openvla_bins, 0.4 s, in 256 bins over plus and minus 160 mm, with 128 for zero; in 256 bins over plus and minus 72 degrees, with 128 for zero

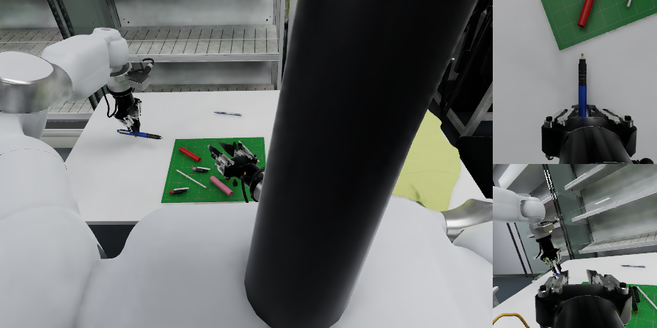R -76 -45 802, -62 -50 60, 77 -24 59, 33. L -348 -98 1013, -3 62 79, -32 74 -59, 14. Camera 688, -3 -70 -71

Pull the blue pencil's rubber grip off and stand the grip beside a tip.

122 125 133 126 128 129 98 201 147 85 123 156 106 0
